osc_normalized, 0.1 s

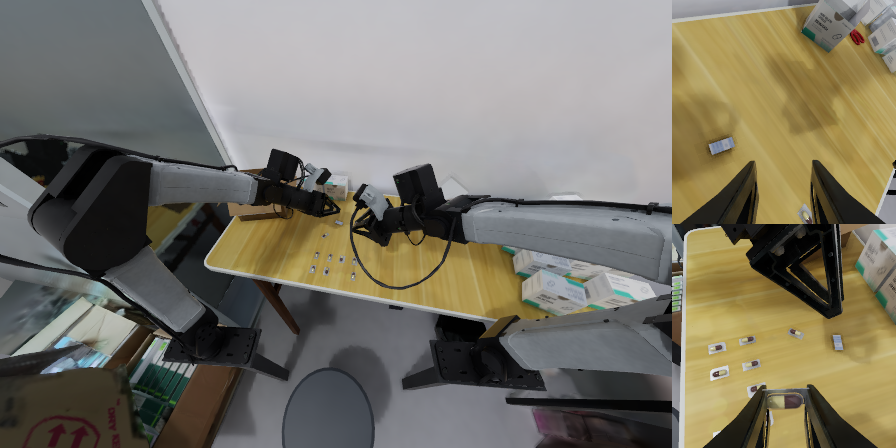R 268 -31 139, 33 73 -60, 92 -38 4, 25. L 349 44 120, 28 -77 -58, -65 -60 48, 35. Camera -83 -11 553, 65 7 -76, 7 -100 -4

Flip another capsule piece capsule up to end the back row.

[-0.050, -0.058, -0.146, -0.310, 0.093, 0.064, 0.60, 0.034, -0.017, -0.037, 0.192, -0.054, -0.163, 0.26]
